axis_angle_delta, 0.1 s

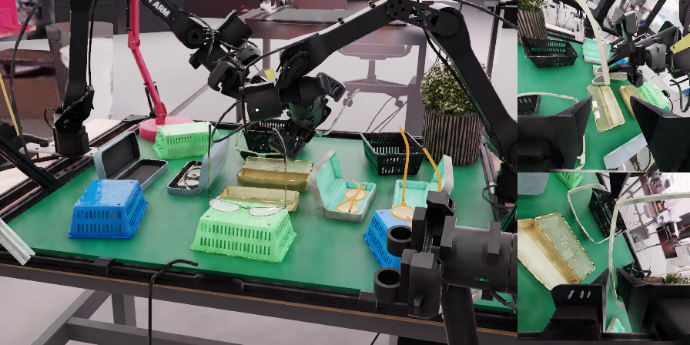R 40 -62 116, 80 7 -59, 55 -46 70, 11. L 88 53 148, -46 -77 -45, -88 30 38, 56. Camera -1178 -266 485, 91 23 -35, 25 -97 0

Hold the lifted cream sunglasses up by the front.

right position: -0.4 0.2 0.1; rotation: -0.17 -0.59 0.79 4.3; gripper: 0.0
left position: -0.1 -0.4 -0.2; rotation: -0.02 0.72 0.69 7.3; gripper: 5.7
